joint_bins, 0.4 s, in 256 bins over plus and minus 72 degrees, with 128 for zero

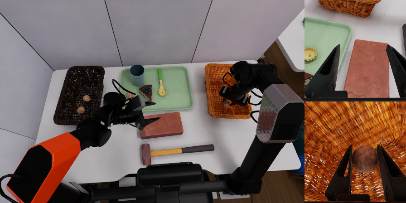R joints -2 120 -102 71 0 34, 343 -346 64, 1 -3 -100, -60 -80 2, 30. L joints -34 99 -53 -24 -38 15, 284 5 170, 22 -93 -30, -97 -23 0, 59. Camera 50 29 766, 42 -3 -91, -7 -100 0

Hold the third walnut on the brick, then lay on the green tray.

136 119 114 139 142 119 0 128 128 128 128 128 128 165
